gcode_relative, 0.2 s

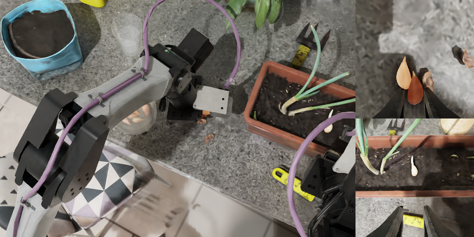R 253 -309 208, 69 -22 -69, -30 -95 0, 20. L 380 -68 17, -2 -33 -94, -100 5 1, 18. Camera 78 -56 854, 32 3 -95, 10 -99 0

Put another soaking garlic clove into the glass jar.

T1 G91 G1 X0.0 Y0.0 Z0.0 A0.0 B0.0 C0.0 S20.5
T2 G91 G1 X-0.8 Y0.3 Z-0.3 A0.0 B0.0 C0.0 S12.4
